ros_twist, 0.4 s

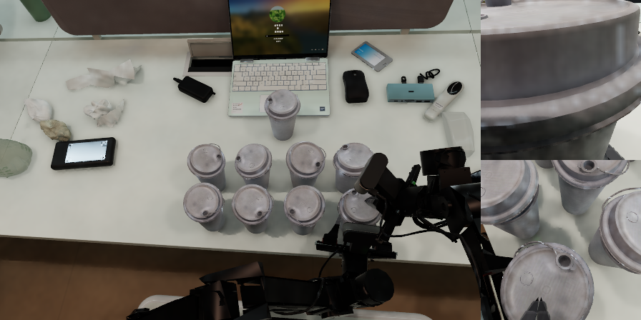R 274 -178 187, 28 54 -79, 87 -49 -2, 0. L 276 -167 66, 98 -9 -15, -10 -100 -2, 68. Camera -14 -17 930, 45 14 -88, 8 -99 -11

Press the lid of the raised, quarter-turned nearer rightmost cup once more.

right_twist: {linear: {x: -0.006, y: -0.015, z: 0.021}, angular: {x: 0.00, y: 0.00, z: 0.00}}
right_gripper: {position: 0.000}
left_twist: {linear: {x: 0.000, y: 0.000, z: 0.000}, angular: {x: 0.00, y: 0.00, z: 0.00}}
left_gripper: {position: 0.050}
